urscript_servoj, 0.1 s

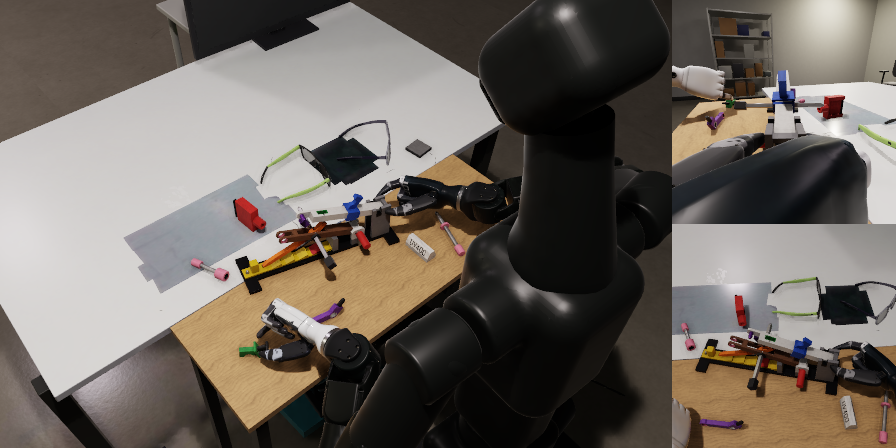R joints -36 -44 64 -10 48 4 -31, 442 -80 82, 21 98 1, 98 -21 -1, 36, tips -31 82 170, -33 139 178, -33 99 117, -52 101 114, -69 103 109. L joints 0 28 -32 -42 131 -16 -65, 328 296 32, 40 75 -52, 89 -47 2, 30, tips -8 86 173, -7 137 185, 6 98 122, 25 101 123, 44 103 122. Camera -267 552 1054, 55 -39 -74, -58 -81 0
servoj([-0.6205, -0.7755, 1.1163, -0.1663, 0.8301, 0.0627, -0.5498]) # right
rq_move(160) # right
set_thumb([-0.031, 0.082, 0.170]) # right
set_index([-0.033, 0.139, 0.178]) # right
set_middle([-0.033, 0.099, 0.117]) # right
set_ring([-0.052, 0.101, 0.114]) # right
set_little([-0.069, 0.103, 0.109]) # right
servoj([-0.0070, 0.4919, -0.5582, -0.7254, 2.2928, -0.2762, -1.1299]) # left
rq_move(177) # left
set_thumb([-0.008, 0.086, 0.173]) # left
set_index([-0.007, 0.137, 0.185]) # left
set_middle([0.006, 0.098, 0.122]) # left
set_ring([0.025, 0.101, 0.123]) # left
set_little([0.044, 0.103, 0.122]) # left

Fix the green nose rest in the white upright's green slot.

rq_move(255) # right
set_thumb([-0.031, 0.081, 0.170]) # right
set_index([-0.032, 0.138, 0.177]) # right
servoj([-0.0002, 0.5081, -0.5483, -0.6843, 2.2859, -0.2382, -1.0867]) # left
rq_move(181) # left
set_thumb([-0.008, 0.087, 0.173]) # left
